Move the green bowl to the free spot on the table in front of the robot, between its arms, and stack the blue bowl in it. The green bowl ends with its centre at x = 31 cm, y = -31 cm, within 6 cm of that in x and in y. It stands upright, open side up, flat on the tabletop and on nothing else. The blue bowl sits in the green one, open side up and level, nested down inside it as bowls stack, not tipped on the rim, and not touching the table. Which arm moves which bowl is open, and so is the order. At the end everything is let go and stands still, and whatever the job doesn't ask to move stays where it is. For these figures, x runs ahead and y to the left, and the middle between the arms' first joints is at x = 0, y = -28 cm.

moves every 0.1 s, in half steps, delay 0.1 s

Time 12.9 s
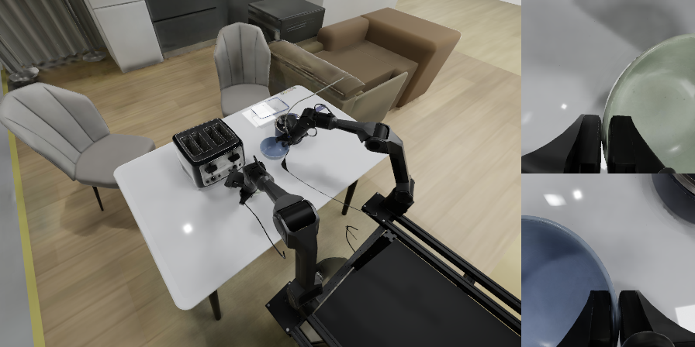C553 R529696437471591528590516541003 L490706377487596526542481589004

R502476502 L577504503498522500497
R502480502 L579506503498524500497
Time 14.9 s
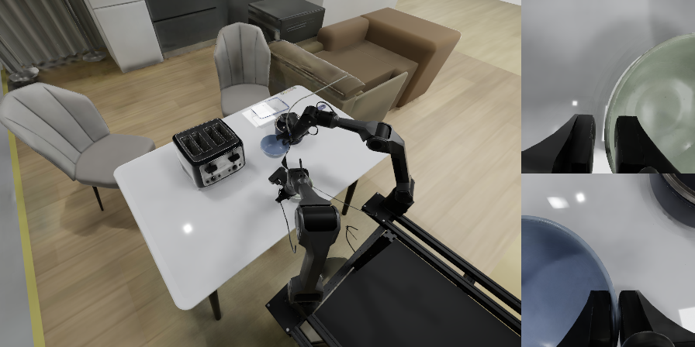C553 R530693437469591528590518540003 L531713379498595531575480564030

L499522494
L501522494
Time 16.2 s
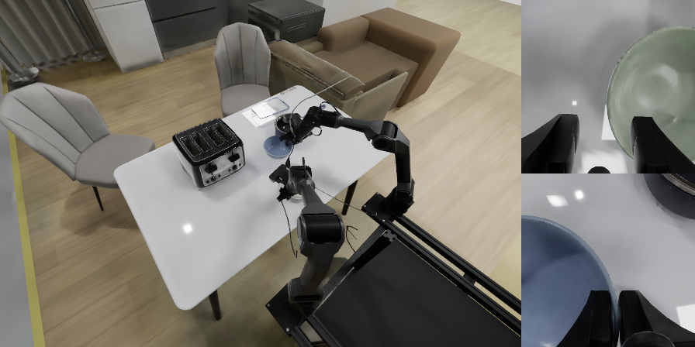C553 R535693432469591527589517542003 L531702375498594534575479563033

R530504432502490502498 L499482461509510508540
R534506431502488502498 L499484455512514511540
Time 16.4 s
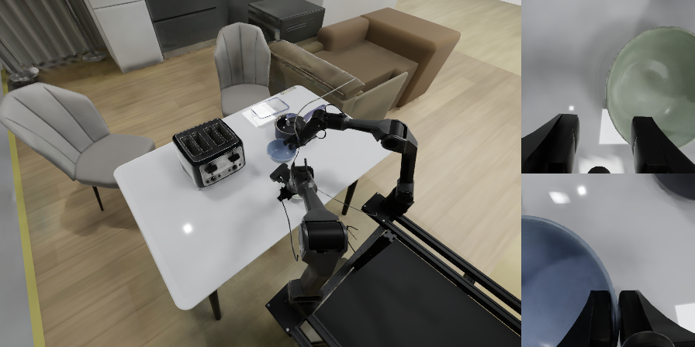C553 R537692426468591526587518545003 L532699372498593536576478561047

R533510435502490500498 L500486459516516511540
R535512434502490500498 L499480461520516514521
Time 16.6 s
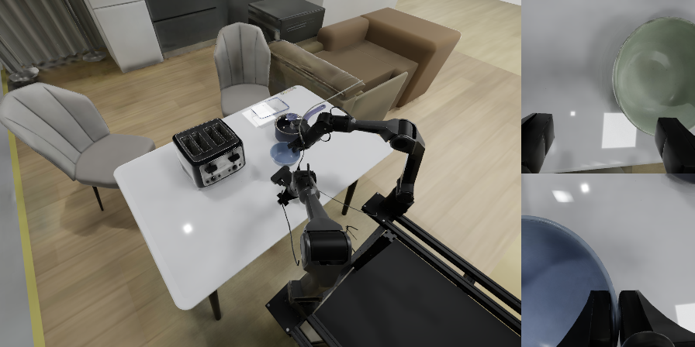C553 R541691421467591525586519547003 L532696367497591541579477557080

R536514430502488500498 L499478461522518514508
R535516434502488500498 L501480465522518514500
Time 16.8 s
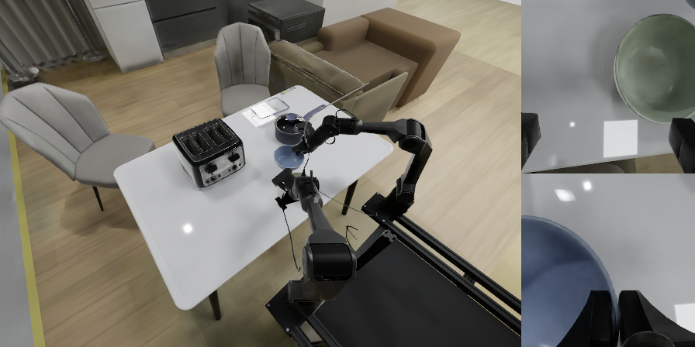C553 R545691415465591524585519549003 L532693363495588547582477552087

R535522434500488498498 L501480465524520515500
R536528432500488498498 L501476464526520515500
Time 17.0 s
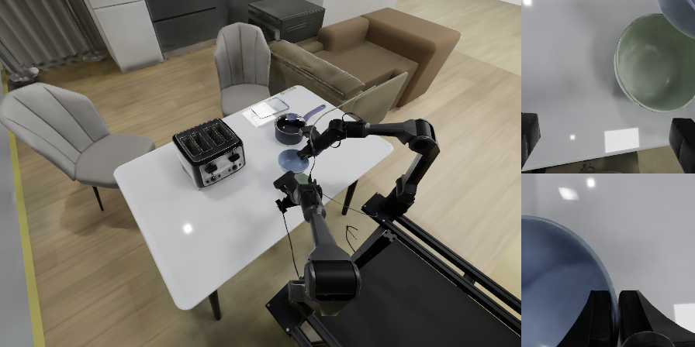C553 R548690410464590524583520552003 L532690359495584553585476547087

R530530441500490498498 L500480469522518514500
R524530452500492498498 L500478469521518516500
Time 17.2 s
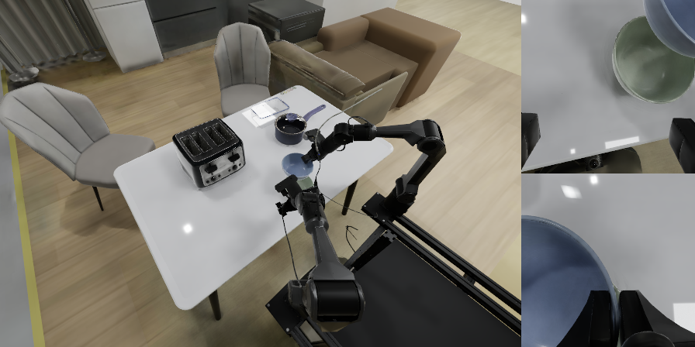C553 R552691404463590522581520555003 L532686355494580560588476541087

R518530461503494496498 L502478470523518517500
R512530470503494496498 L501482476522518514500
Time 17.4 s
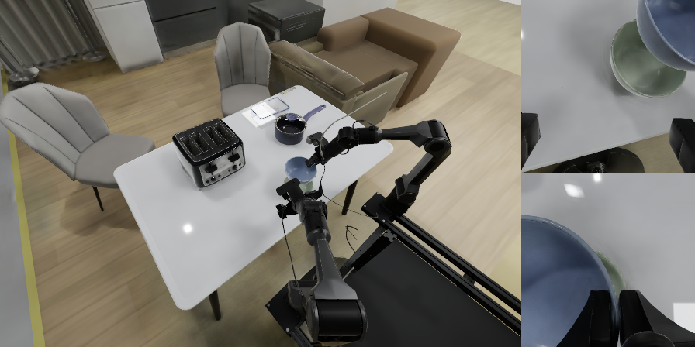C553 R554691401462590522580520556003 L532684351494576565590477536087

R506528481 L502484482518516514500
R500526490 L500488490514514511500
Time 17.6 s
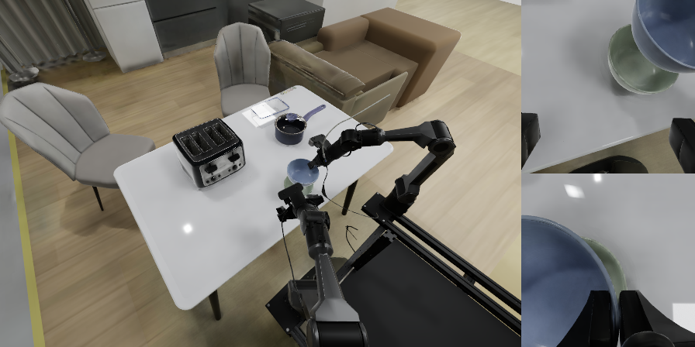C553 R555691399462590522580520557003 L532681348494571570593478530087

R497524495 L501492494513510509500
R497526495 L500496498511508506500
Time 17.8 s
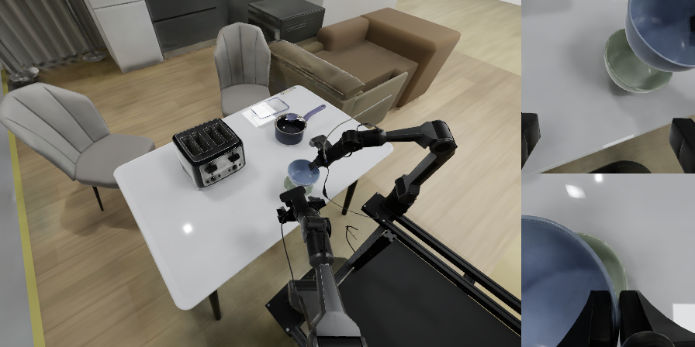C553 R555691399462590522580520557003 L532679346495568573594480526087

R497526495 L500498502509506506500
R497526495 L500502510505506505500
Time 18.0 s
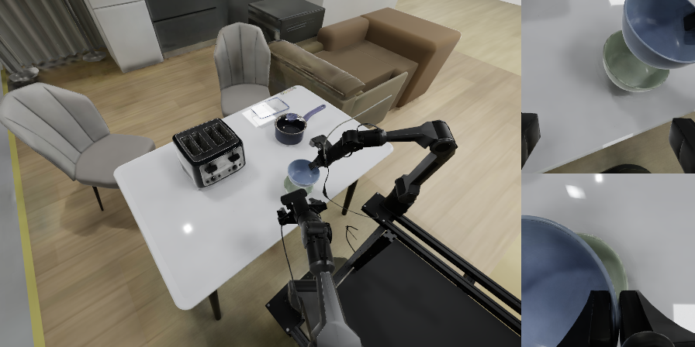C553 R555691399461590522580520557003 L532678344495566575595480523087

R496526497 L500502510506506503500
R496526497501498494498 L500502510506504503500
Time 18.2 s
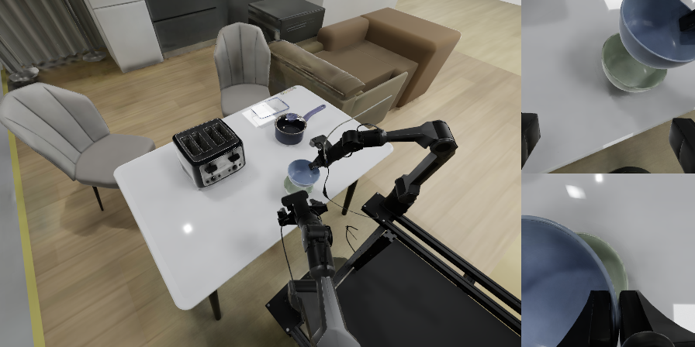C553 R555691398461590522580520557003 L532678343496565576596481522087

R496528497501498494498 L498500508506504503500
R496528497501498494498 L498502512506504503500
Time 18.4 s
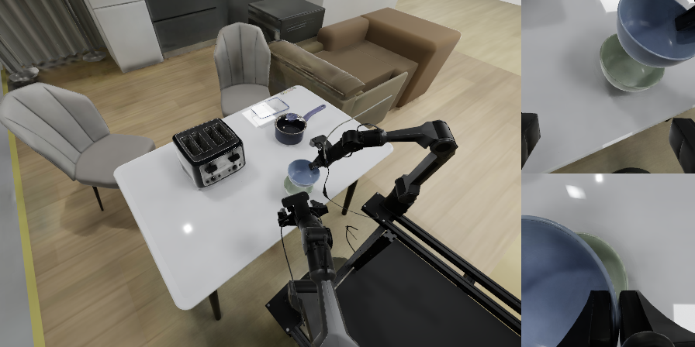C553 R555691398461590522580520557003 L532677342496563578596481520087

R496526497501498494498 L497506516
R496528497501498494498 L498510518
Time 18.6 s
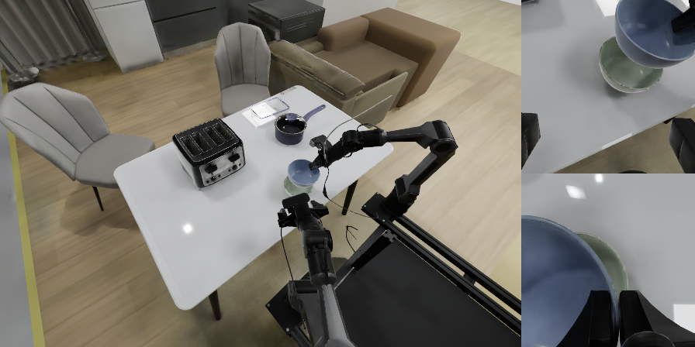C553 R555691398461590522580520557003 L532676341497562578597482518087

R496528497501498494498 L498508522
R496528497501498494498 L498508522
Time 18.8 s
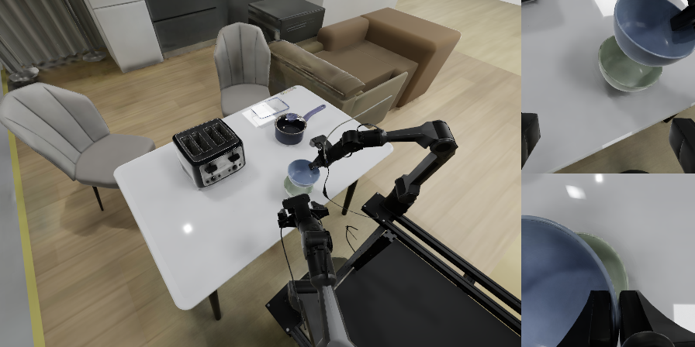C553 R555691398461590522580520557003 L532677341497562578597482518087

R496528499501498494498 L498508522
R496528497501498494498 L498508522
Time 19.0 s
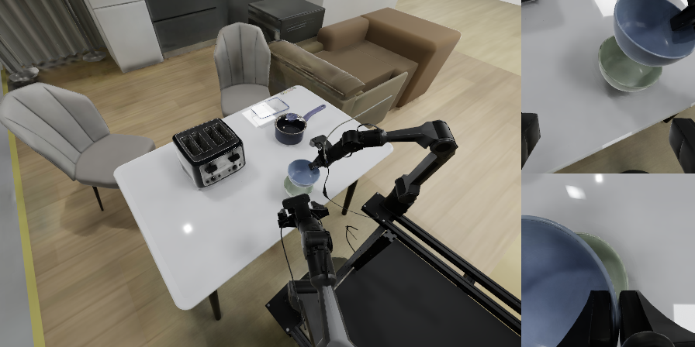C553 R555691398461589522580520557003 L532677341497562578597482518087

R496524499 L498508522
R496524499 L498508522
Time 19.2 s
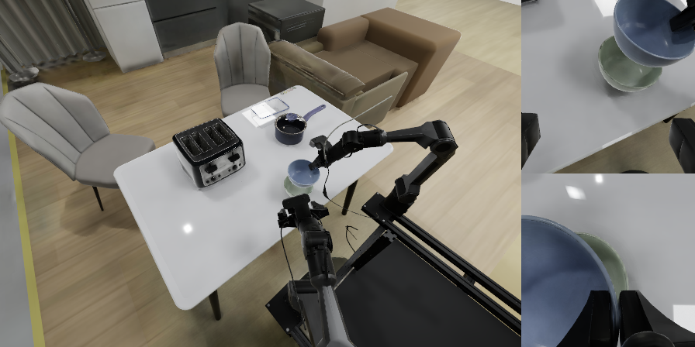C553 R555691398461589522580520557003 L532676341497562579597482518087

R496524499 L498508522
R496524499499498494498 L498506518
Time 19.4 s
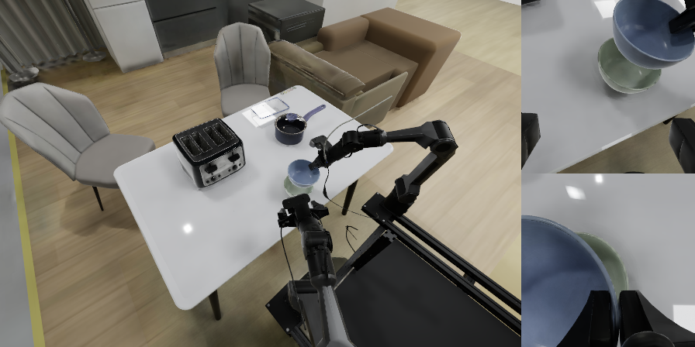C553 R555691398461589522580520557003 L532676342497561579597482518087

R496524499 L497508514
R496524499 L498506508
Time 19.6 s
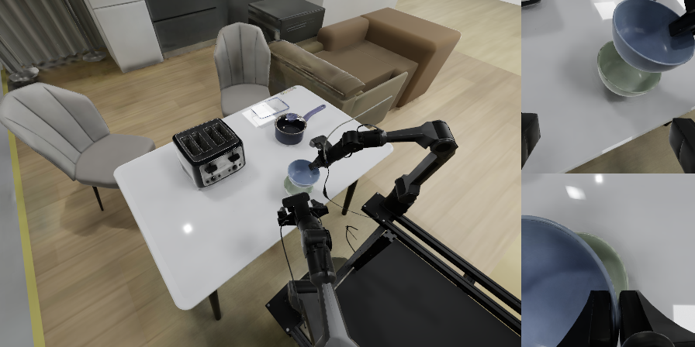C553 R555691398461589522580520557003 L532676343497561579597482518087

R496524497 L499506506
R496524497 L499506504
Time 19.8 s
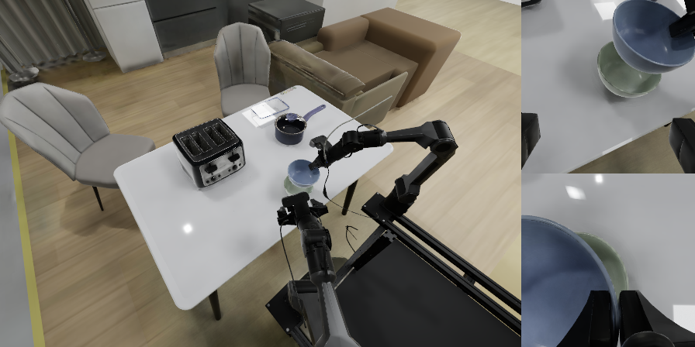C553 R555692398462590522580520557003 L532676343497561579597482518087

R496518497 L499506504
R498516498 L499506504
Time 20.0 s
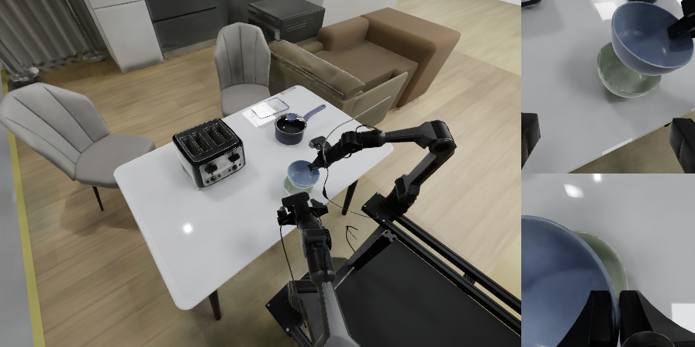C553 R555692398462590522580519557003 L532676343497561579597482518087

R498516498 L499506504
R498514500 L499504504
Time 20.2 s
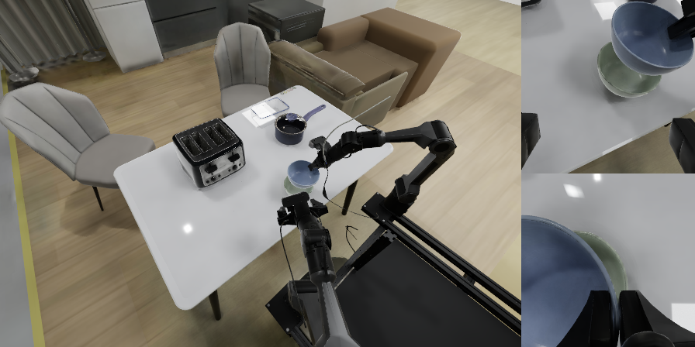C553 R555692398462590522580520557003 L532677343497561579597482518087

R498516498 L500504502
R498516498
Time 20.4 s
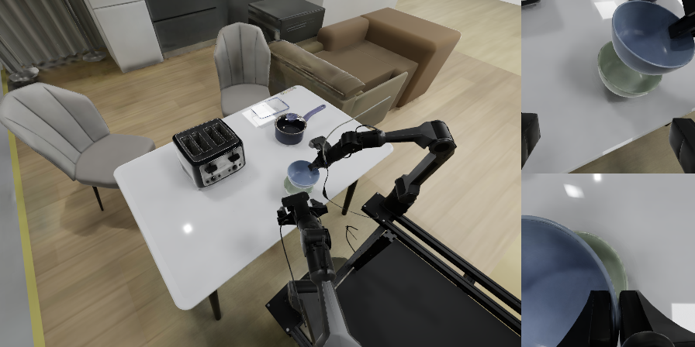C553 R555692398462590522580520557003 L532677344497561579597482518087

R498516498
R498514498
R498516498
R498516498
R498516500
R496522501
R493528503
R489550504
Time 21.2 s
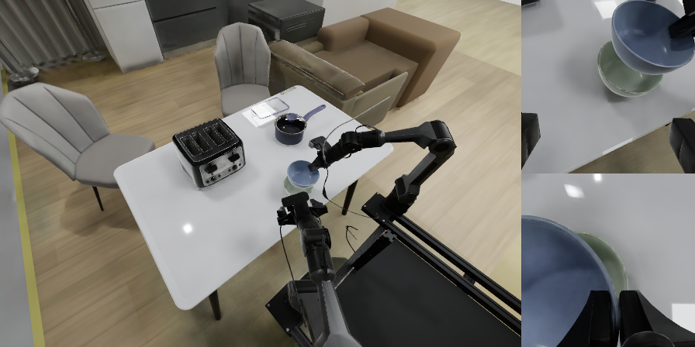C553 R555693398462590522580520557003 L532677344497561579597482518087

R491562506
R492566509
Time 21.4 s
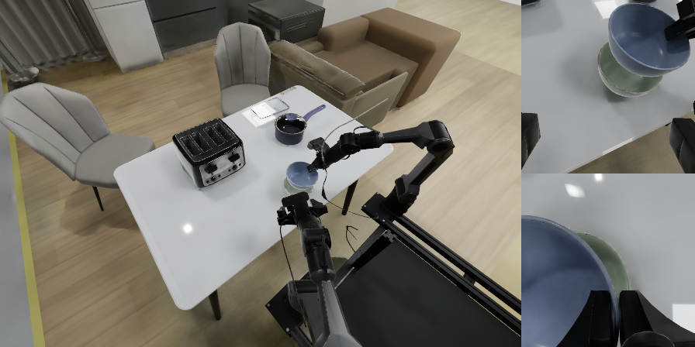C553 R554698398462590521579520558003 L532677344497561579597482518087

R496548509
R496540507
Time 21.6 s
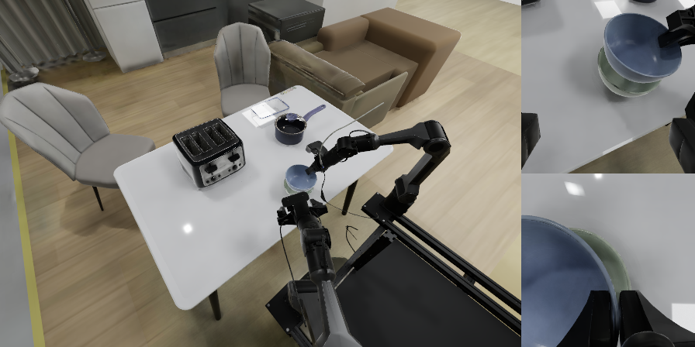C553 R553701399462590521579519558003 L532677344497561579597482518087

R499536506
R501538504
